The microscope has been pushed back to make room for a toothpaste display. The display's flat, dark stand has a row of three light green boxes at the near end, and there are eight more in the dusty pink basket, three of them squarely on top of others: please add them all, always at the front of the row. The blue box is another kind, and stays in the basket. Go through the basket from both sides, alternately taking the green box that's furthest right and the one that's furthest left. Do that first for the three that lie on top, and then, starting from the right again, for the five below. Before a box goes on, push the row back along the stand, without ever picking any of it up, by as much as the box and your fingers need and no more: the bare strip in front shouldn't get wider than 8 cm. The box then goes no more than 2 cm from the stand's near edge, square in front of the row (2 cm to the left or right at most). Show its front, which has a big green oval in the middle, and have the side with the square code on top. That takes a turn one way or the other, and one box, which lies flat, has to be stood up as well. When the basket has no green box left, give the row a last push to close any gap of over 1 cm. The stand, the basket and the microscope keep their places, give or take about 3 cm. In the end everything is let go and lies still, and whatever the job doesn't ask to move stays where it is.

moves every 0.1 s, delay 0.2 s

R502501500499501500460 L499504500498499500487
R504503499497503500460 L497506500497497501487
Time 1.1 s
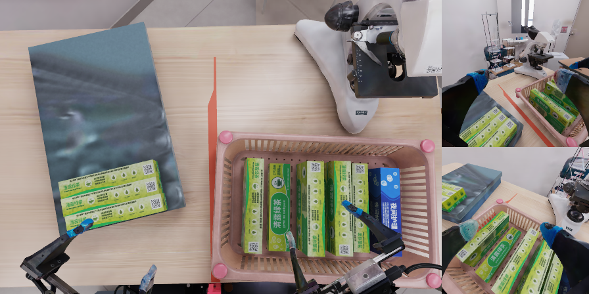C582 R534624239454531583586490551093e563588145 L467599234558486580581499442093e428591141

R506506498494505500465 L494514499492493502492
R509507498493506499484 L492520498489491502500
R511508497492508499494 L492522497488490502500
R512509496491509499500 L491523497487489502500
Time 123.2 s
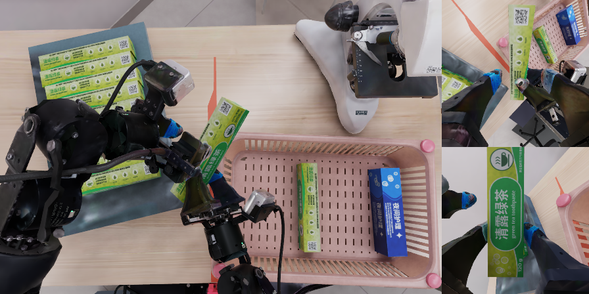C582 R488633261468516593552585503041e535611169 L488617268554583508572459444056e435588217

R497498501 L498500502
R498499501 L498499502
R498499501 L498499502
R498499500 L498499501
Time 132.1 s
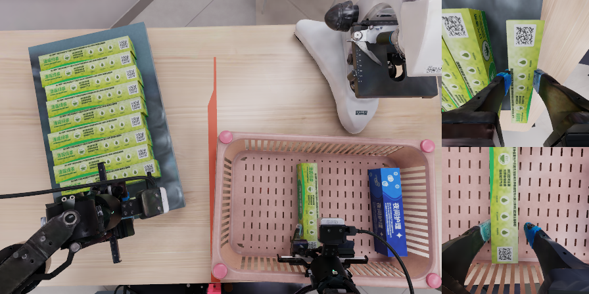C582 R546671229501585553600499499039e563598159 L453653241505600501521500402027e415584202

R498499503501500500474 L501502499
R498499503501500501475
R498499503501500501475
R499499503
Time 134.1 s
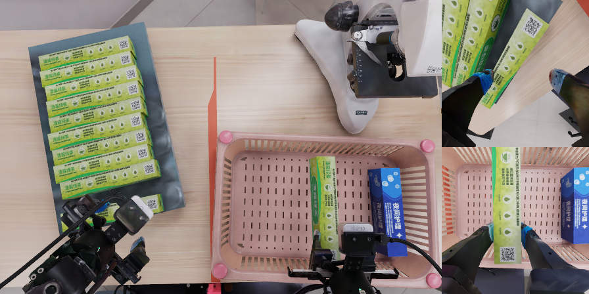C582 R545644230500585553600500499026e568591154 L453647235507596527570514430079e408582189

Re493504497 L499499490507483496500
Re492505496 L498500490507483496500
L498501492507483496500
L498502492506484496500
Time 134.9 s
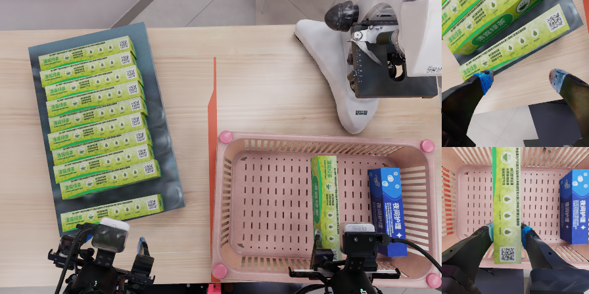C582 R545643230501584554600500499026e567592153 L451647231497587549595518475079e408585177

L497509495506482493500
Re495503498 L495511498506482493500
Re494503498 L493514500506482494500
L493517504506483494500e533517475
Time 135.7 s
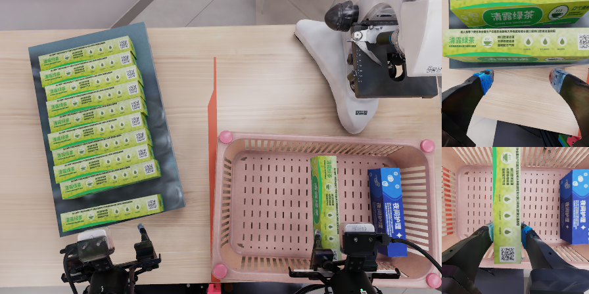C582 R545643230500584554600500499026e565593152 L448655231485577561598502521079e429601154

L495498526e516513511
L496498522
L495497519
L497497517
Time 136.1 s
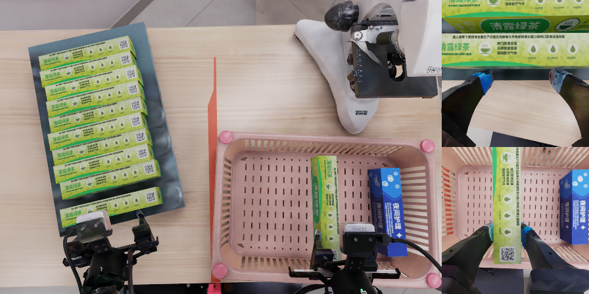C582 R545643230501584554600500499026e565593152 L446658237485578561597501523079e433605157

L497497516e514508507
L498498516e517509506
L497496518
L495494521503500501500
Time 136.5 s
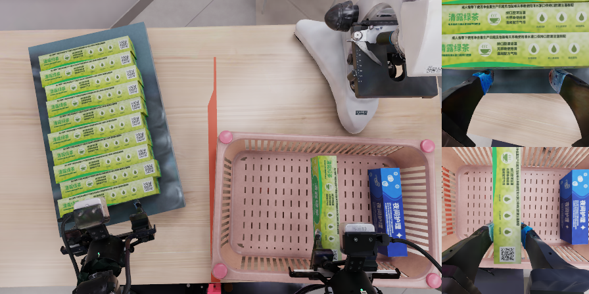C582 R545643230501584554600500499026e565593152 L445658242485579560597501523079e436607160

L494492523504500501500
L494492523504500501500
L494492522504500501500e508505512
L494492521505500501500e509505510
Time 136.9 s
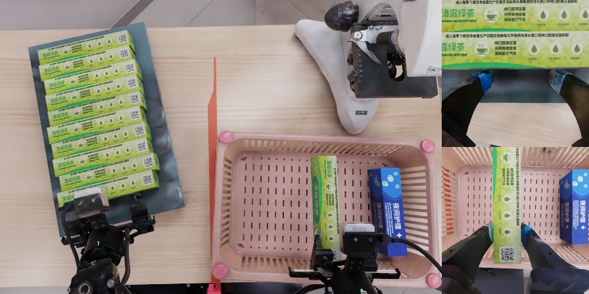C582 R545643230501584554600500499026e565593152 L445659246486580558597500523079e438609164

L495492519505499501500
L496491509504500502500
L498491501504500502500
L499486496503500501500
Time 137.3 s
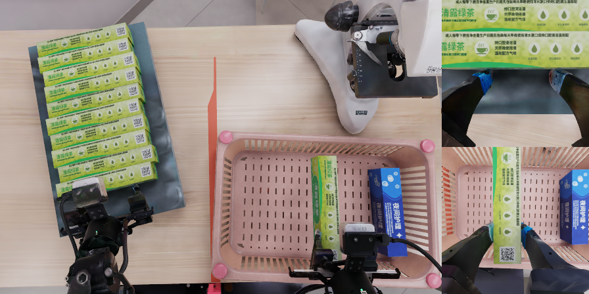C582 R545643230501584554600500499026e565593152 L444659250486580559597500523079e441610166

L501483495
L501485494
L499489495e504499492
L499491497e506500494
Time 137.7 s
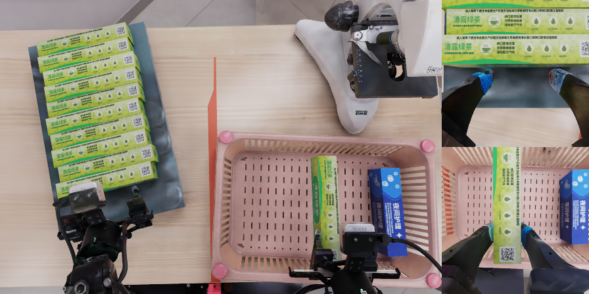C582 R545643230501584554600500499026e565593152 L445655248486578561597500523079e440610164

L501491499
L502491499
L501490499
L500491499
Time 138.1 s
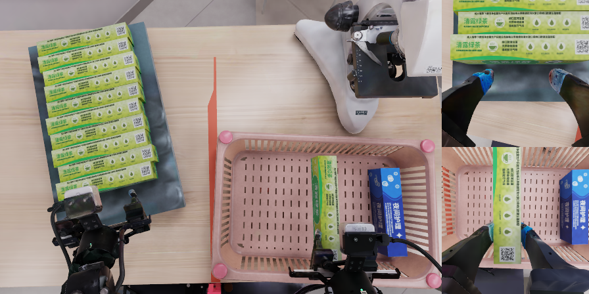C582 R545643230501584554600500499026e565593152 L444652247485578561597500524079e441609162

L500493500
L498495501
L498497501e504501498
L498498500e504501498
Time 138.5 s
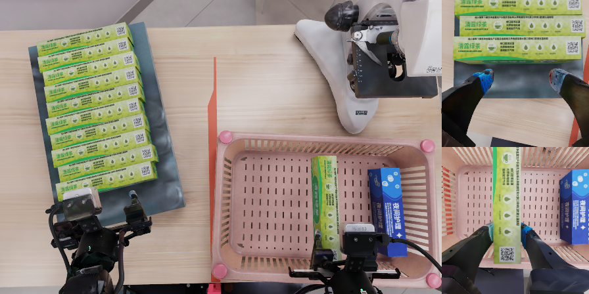C582 R545643230501584554600500499026e565593152 L445649247486578561597499523079e441609161

hold
hold
hold
hold
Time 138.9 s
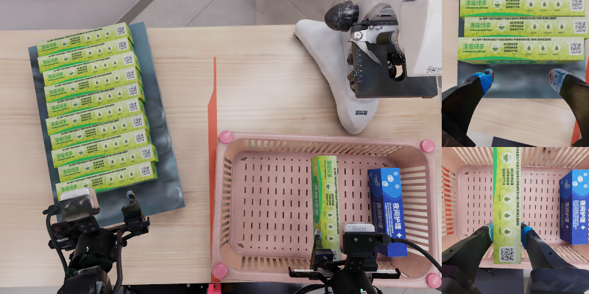C582 R545643230501584554600500499026e565593152 L444649246485577561597501524079e442609161

hold
R495500500500497500490 L497500495501499501500
R491499501500495500490 L494500490
R482499502500489500490 L488501479502496501500
R475498503501485501490 L483501471504494501500
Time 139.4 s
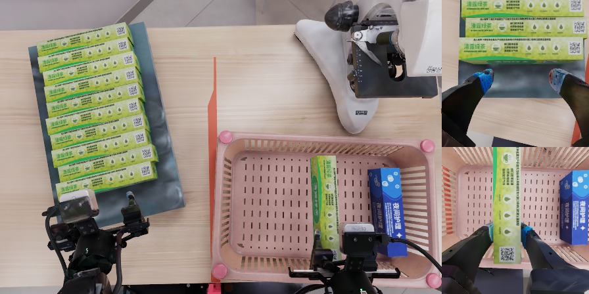C582 R544643230500584554600500500026e565593152 L444649246484577562597501524079e442609159

R482497504501489501490 L488503476502496500500
R482497504501490501490 L487503475501495500500
R478497504501487501490 L483499473503494501500
R477497503501487501490 L485502471501495501500
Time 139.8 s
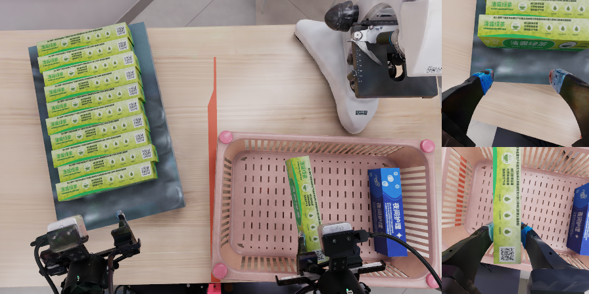C582 R537643230491584553599501516027e566593155 L439649237480574564596501529079e442604149

R476497504501486501490 L485503470502495501500e509482474
R471497505501483501490 L484501469503494500500e510479473
R479498504501488501490 L487503474501495500500
R479499504501488501490 L492502484500497500500
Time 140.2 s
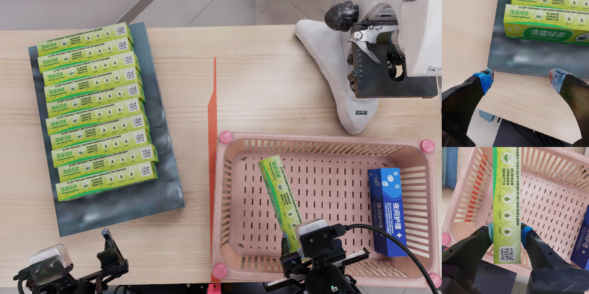C582 R528642231480584551594502534027e567595158 L433648227475570567593500535079e444598140

R472499504501484501490 L494501488501498500500
R465498505501480502490 L495501491
R465497506501481502490 L498501495
R465498506501482502490
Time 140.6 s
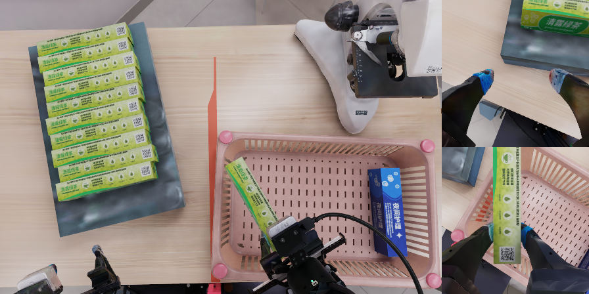C582 R518642232469583546585503553027e566598164 L430649220472569566592500539079e446594135

R464498506501481502490
R465499505501481502490 Le495499500
R465499506501481502490 Le494499500
R465500505501481501490
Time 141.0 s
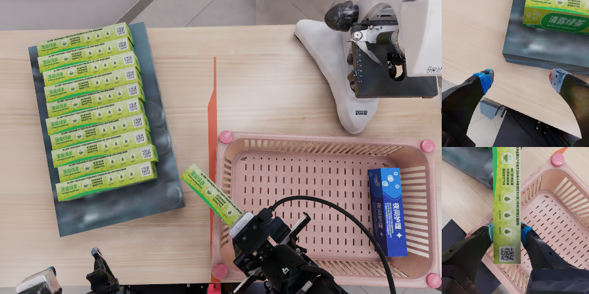C582 R505641234456582538568503573027e563602174 L429649220472569566592500540079e446593134

R465499506501481501490
R465500505501481501490
R465501506501481500490
R465502505501481500490
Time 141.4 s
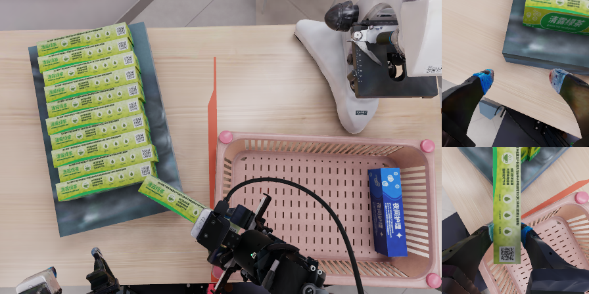C582 R491641236447581526547503588027e557605184 L429649219472569566592500540079e445593134

R465502505501481500490
R466503505501482499490
R466503505501482499490
R468504504501481499490e482487537
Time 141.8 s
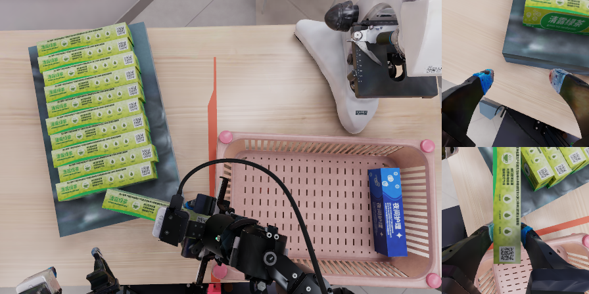C582 R478642237442581512522501598027e548606195 L429649219472569566592500540079e445593134

R469504505501482498490e482483538
R472506506501482496490
R471507505500482497490
R476511504500486498490
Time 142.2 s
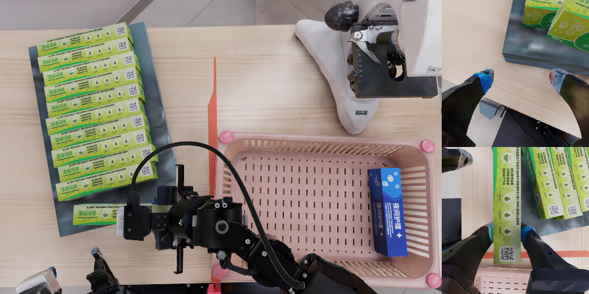C582 R465644239443582498496499600027e539602207 L429649219472569566592500540079e445593134

R484515506500489497490
R495519505500494496490e486481518
R501519506501498497490
R502517503
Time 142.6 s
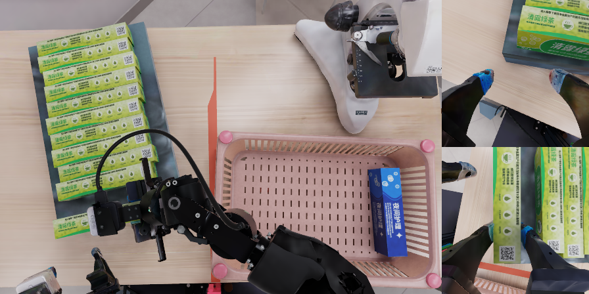C582 R456648239445583487477500597027e530595217 L429649219472569566592500540079e445593134

R501515501
R500509502
R500505501
R501503501500500499515
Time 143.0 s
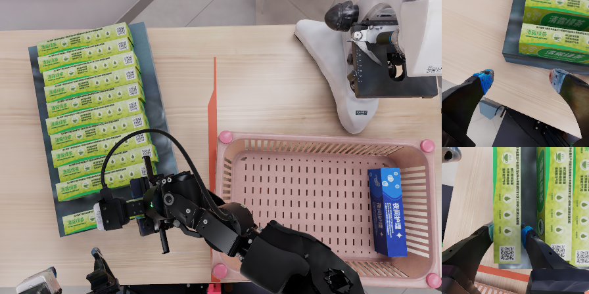C582 R456654240447584487477500597027e527593218 L429649219472569566592500540079e445593134

R501502501501500499515
R501501501501500499513
R502501502
R502501502
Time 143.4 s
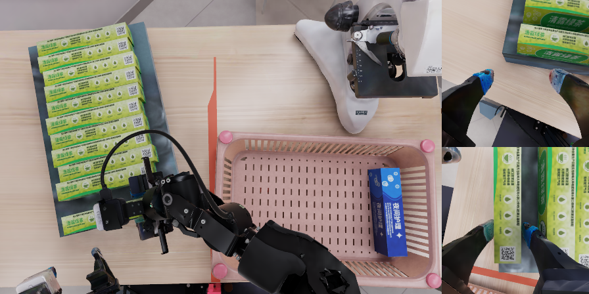C582 R456655240446583486476501597039e526593218 L429649219472569566592500540079e445593134

R503501502
R502501501
R501496501
R501490501
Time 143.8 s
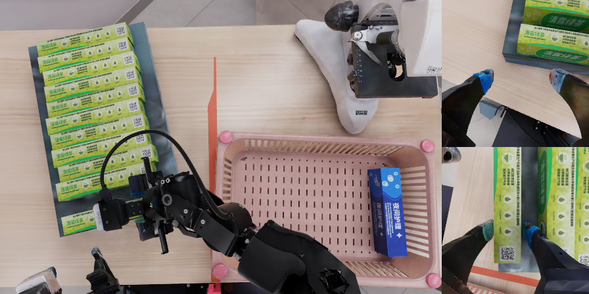C582 R456655240446583487476500597040e526593218 L429649219472569566592500540079e445593134

R500485501
R500484502
R499486502
R500489502
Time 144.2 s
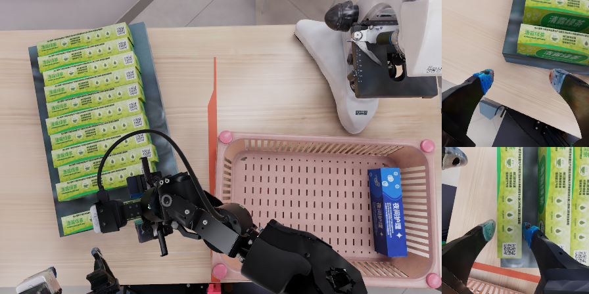C582 R456651239448584486476500597040e528592219 L429649219472569566592500540079e445593134

R500491502
R501492502
R500491502
R500491502
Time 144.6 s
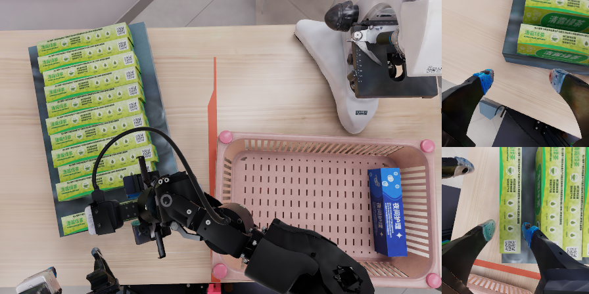C582 R456647239447584486475500597040e529592220 L429649219472569566592500540079e445593134

R500492502
R501496502
R501498502
R501499502
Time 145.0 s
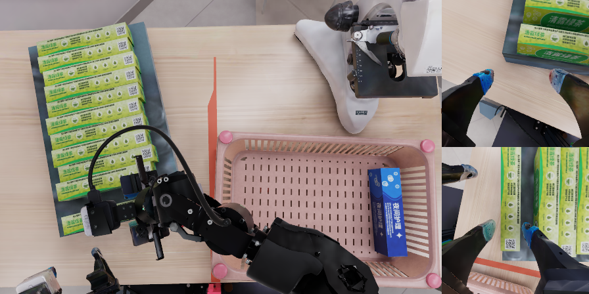C582 R456645240447584487475500597040e530591220 L429649219472569566592500540079e445593134

hold
hold
hold
hold
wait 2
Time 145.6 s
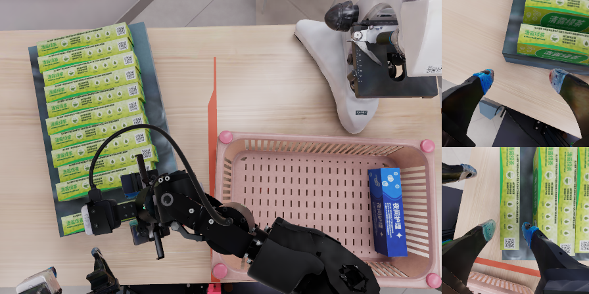C582 R456645240447584487476500597040e531591220 L429649219472569566592500540079e445593134

hold
R504499500500503500509
R509498500500505500509
R518497500500509501506
R524497498499512501500
R529496498499514501500
R530495498500515501500
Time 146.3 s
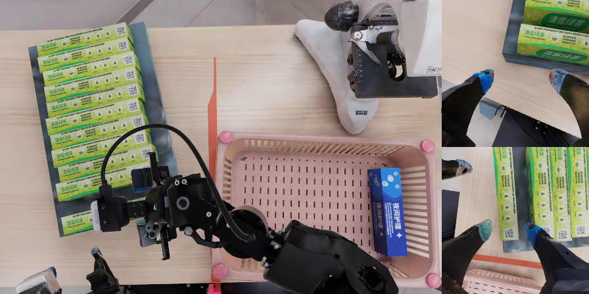C582 R461643242446584493486499599049e537592219 L429649219472569566592500540079e445593134

R530494497500515502500
R530495497499515502500
R530495497499515501500e527506477
R530495498500515501500e525505476
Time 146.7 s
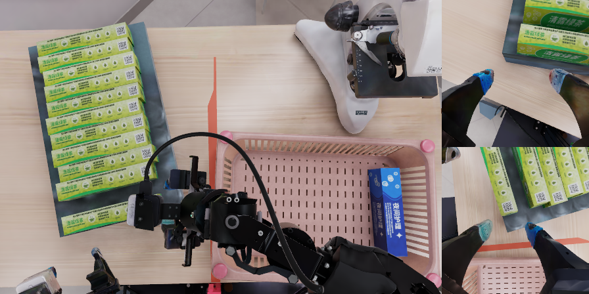C582 R474641243444583506508498600049e550594214 L429649219472569566592500540079e445593134

R530494498500516502500 L505501503499501500500
R531495499500516501500 L510502506498502499500
R530495498500515501500 L522503514497506499500
R526496497499513501500 L527502519498508499500
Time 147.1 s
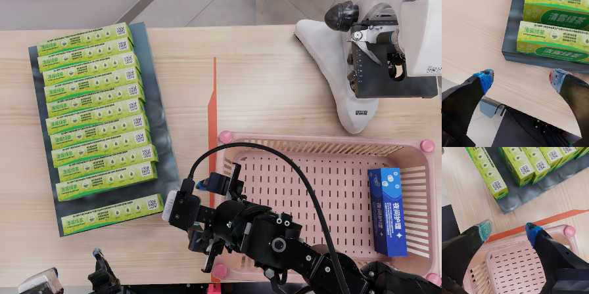C582 R486638244446582519531498595049e561594206 L431650219472571565592500539079e445593135

R518498497499509501500 L523501517499506499500
R513498499500507501500 L517501513498504499500
R512498498500507502500 L516501512498504499500
R512498498500506501500 L514501512499505500500
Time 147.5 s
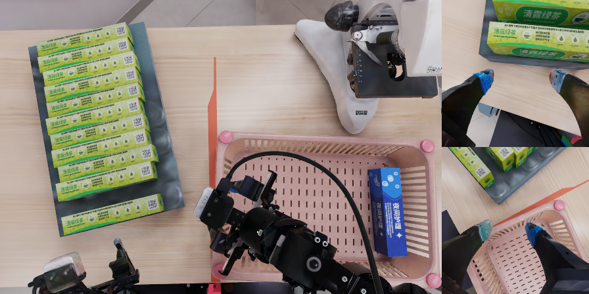C582 R496636244450582528546498589049e568592200 L439651224479574564595500532079e444597139

R509499498499504501500 L511501510499504500500
R506500499499504501500 L509502507
R505501499500503500500 L507501506499502500500e507506505
R504500498500502501500 L506502505
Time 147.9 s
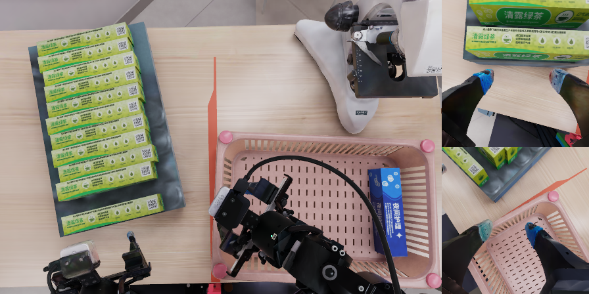C582 R500635244451581532553499585049e571591197 L445651228483575563596499526079e444600142

R504500498500503501500 L506501505499501500500
R506500499499503500500 L506501505499502500500
R505500498499502500500 L508502505
R503501499 L505501504
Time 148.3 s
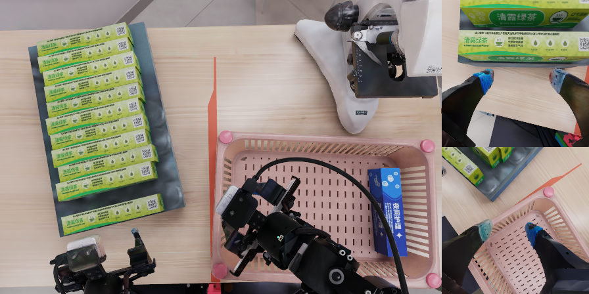C582 R503635244452581534557499582049e572590196 L447652229484576562597500524079e445602144

R500502498 L503501502
R499502498
R499502498
R499502498
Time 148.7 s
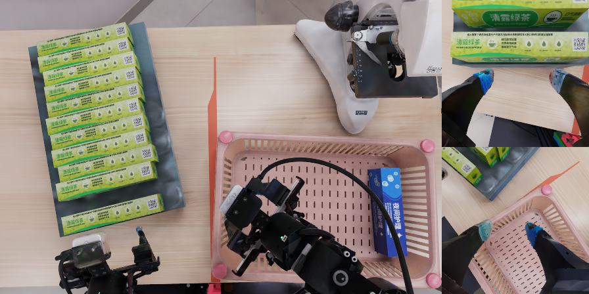C582 R504634245453581535558499582049e573589195 L448652230485577562597500523079e445603145

R500501498
hold
hold
hold
hold
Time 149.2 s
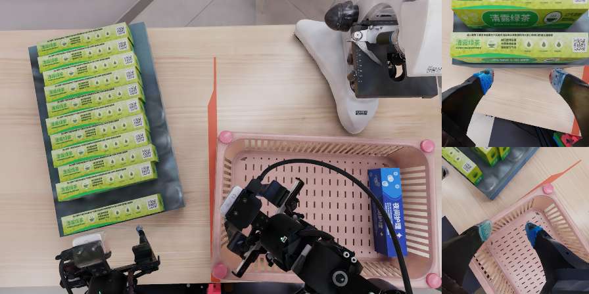C582 R504635244453581534558499582049e573589195 L448652230485577562597500523079e446603145

L500503501
L500506502500501500500
L498509506
L498511510
L497508515
L496504518
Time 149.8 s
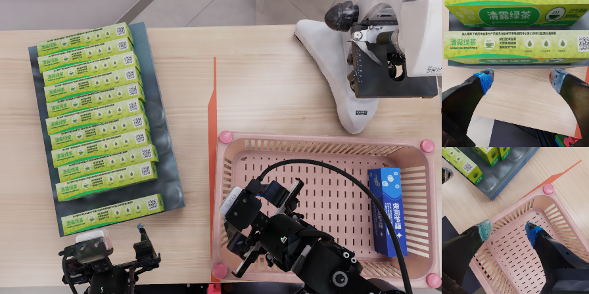C582 R504635244453581534558499582049e573589195 L448655232485577562597500523079e446604147

L496501520
L495499520
L496498517
L496498514
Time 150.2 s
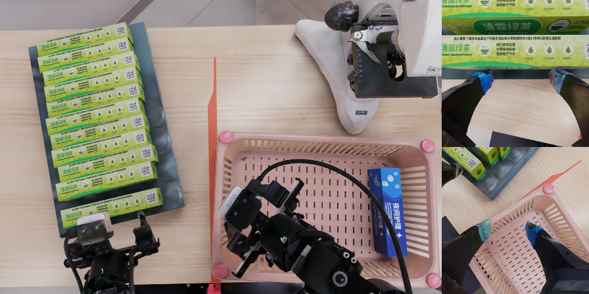C582 R504635244453581534558499582049e573589195 L447657238486577562597500523079e446607153

L496499510
L497499507
L498497500
L499495495e494497495
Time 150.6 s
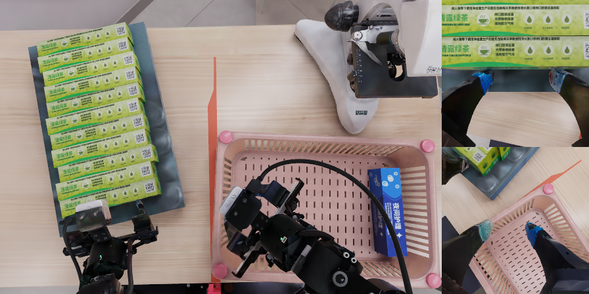C582 R504635244453581534558499582049e573589195 L446657242486577562597500523079e446609156

L500485490e493494489
L501476487
L502470485
L501468485
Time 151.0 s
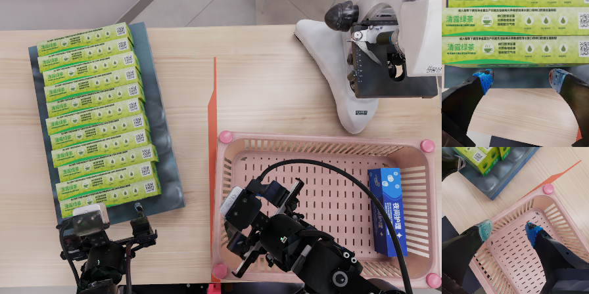C582 R504635244453581534558499582049e573589195 L447654240486577562597499523079e444608155

L501472488
L500478491
L499488495e504498495
L498495498e506500497
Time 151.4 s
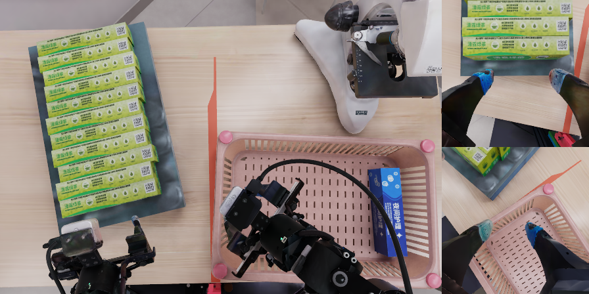C582 R504635244453581534558499582049e573589195 L448643235487577562598499522079e443605150

hold
hold
hold
hold
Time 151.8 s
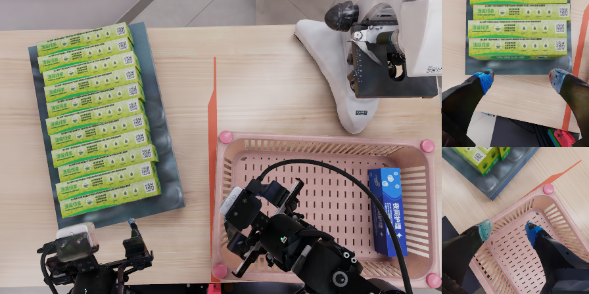C582 R504635244453581534558499582049e573589195 L448641235486577563597500523079e444605149

hold
hold
hold
hold
hold
